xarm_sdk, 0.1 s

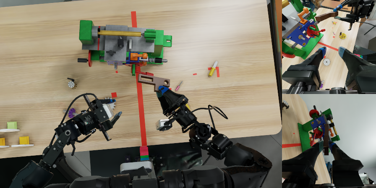R 287 -70 238, 80 60 0, 24 -32 92, 14. L 241 77 234, 36 -75 -55, -92 -39 -7, 37. Camera 175 0 1470, 8 -1 -100, -9 -100 0
right.set_servo_cartesian([287.2, -69.8, 237.5, 89.7, -23.7, 127.3])
right.set_gripper_position(124)
left.set_servo_cartesian([241.5, 76.7, 234.2, -173.3, -56.0, -72.5])
left.set_gripper_position(332)

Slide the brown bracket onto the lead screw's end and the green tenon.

right.set_servo_cartesian([291.9, -79.7, 239.6, 89.4, -31.4, 121.9])
right.set_gripper_position(0)
left.set_servo_cartesian([241.5, 76.8, 234.2, -173.1, -56.0, -72.6])
left.set_gripper_position(341)
